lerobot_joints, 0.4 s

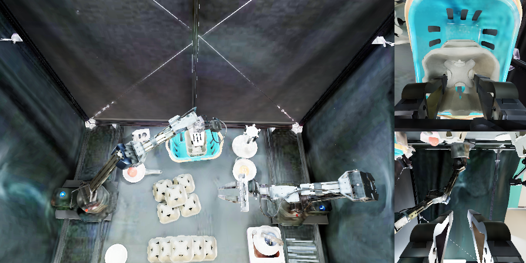R joints -2 -32 67 -3 -35 2, 0 -117 250, 0 100 -2, -100 0 0, 23. L joints 30 45 -57 -1 98 19, 273 -12 167, 4 -7 -100, 99 17 2, 40. Camera -223 -3 1254, 44 -1 -90, 2 -100 2
{"right_j1.pos": -2.3, "right_j2.pos": -32.1, "right_j3.pos": 67.3, "right_j4.pos": -2.6, "right_j5.pos": -35.0, "right_j6.pos": 2.3, "right_grip.pos": 37, "left_j1.pos": 30.0, "left_j2.pos": 44.8, "left_j3.pos": -57.0, "left_j4.pos": -0.9, "left_j5.pos": 98.2, "left_j6.pos": 18.9, "left_grip.pos": 66}

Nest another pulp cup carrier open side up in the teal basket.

{"right_j1.pos": -2.3, "right_j2.pos": -32.0, "right_j3.pos": 67.3, "right_j4.pos": -2.6, "right_j5.pos": -35.0, "right_j6.pos": 2.4, "right_grip.pos": 36, "left_j1.pos": 30.6, "left_j2.pos": 45.5, "left_j3.pos": -58.3, "left_j4.pos": -1.2, "left_j5.pos": 99.5, "left_j6.pos": 19.5, "left_grip.pos": 100}
